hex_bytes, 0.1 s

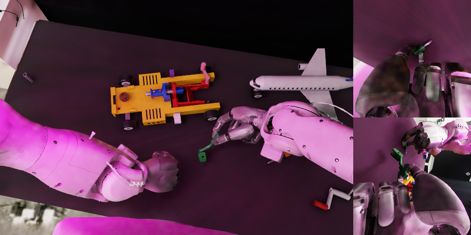R 104 709 163, -71 56 -44, -15 -72 -68, 12, tips -43 -86 195, -42 -105 195, -26 -78 97, -6 -81 91, 13 -87 80. L -39 792 84, -2 94 35, 99 -3 13, 19, tips -48 84 191, -48 112 192, -28 80 95, -8 83 91, 11 89 80. Camera 802, 0 95 30, 100 0 0

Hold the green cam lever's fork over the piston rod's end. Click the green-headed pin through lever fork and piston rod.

800800800800800800FFF8008008008008008008008008008008008008008008008008008008018047F9FFF80780E7F9800800800800800800800800800800800800
